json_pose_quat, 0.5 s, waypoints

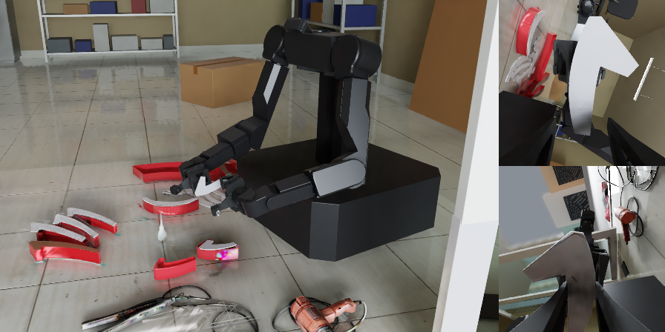R 541 -10 252, 1 100 2, -25 2 -97, 28. L 503 35 264, 0 -100 2, 36 2 93, 54. Base. Camera 1225 1383 892, -49 -80 -34, -86 52 0
{"right": {"position": [0.541, -0.010, 0.252], "rotation": [0.707, -0.696, 0.089, 0.086], "gripper": 0.028}, "left": {"position": [0.503, 0.035, 0.264], "rotation": [0.701, 0.690, 0.129, -0.127], "gripper": 0.054}, "base": [0.000, 0.000, 0.000]}

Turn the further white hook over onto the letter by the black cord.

{"right": {"position": [0.541, -0.013, 0.250], "rotation": [0.704, -0.700, 0.087, 0.087], "gripper": 0.000}, "left": {"position": [0.501, 0.032, 0.263], "rotation": [0.700, 0.691, 0.127, -0.130]}}
